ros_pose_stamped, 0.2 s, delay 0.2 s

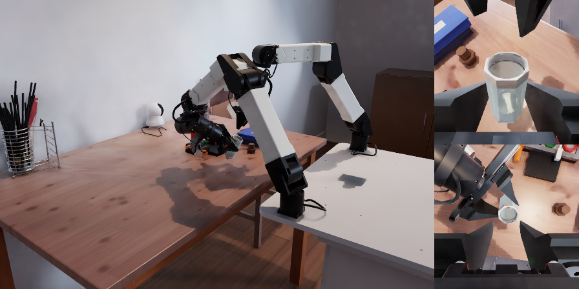R 290 85 154, 31 5 -95, 14 -99 0, 38. L 317 84 73, -36 -73 -58, -74 60 -30, 37. Camera -343 1109 502, 55 -77 -33, -81 -58 1
right_pose: {position: {x: 0.2895, y: 0.0849, z: 0.1538}, orientation: {x: -0.985, y: -0.071, z: -0.158, w: 0.012}}
right_gripper: {position: 0.0382}
left_pose: {position: {x: 0.3168, y: 0.0844, z: 0.0734}, orientation: {x: 0.321, y: -0.830, z: 0.308, w: 0.336}}
left_gripper: {position: 0.0369}

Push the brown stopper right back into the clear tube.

right_pose: {position: {x: 0.2948, y: 0.0655, z: 0.1495}, orientation: {x: -0.988, y: -0.072, z: -0.135, w: 0.005}}
right_gripper: {position: 0.0399}
left_pose: {position: {x: 0.3168, y: 0.0842, z: 0.0736}, orientation: {x: 0.321, y: -0.829, z: 0.309, w: 0.337}}
left_gripper: {position: 0.0000}
